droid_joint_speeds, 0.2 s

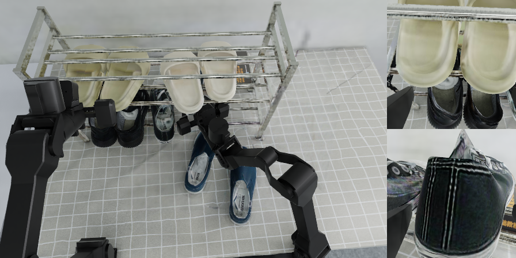R joints 37 125 62 58 14 1, 480 17 107, 92 39 -7, 40 -92 -1, 86. L joints 1 71 79 -49 0 -1, 350 302 306, 76 1 -65, 2 -100 1, 86. Camera -20 37 864, 47 -2 -88, -4 -100 0

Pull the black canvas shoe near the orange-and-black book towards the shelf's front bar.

[-0.01, 0.00, 0.00, 0.00, -0.01, 0.00, 0.45, 0.00, 0.00, 0.00, 0.00, 0.00, 0.00, 0.00]
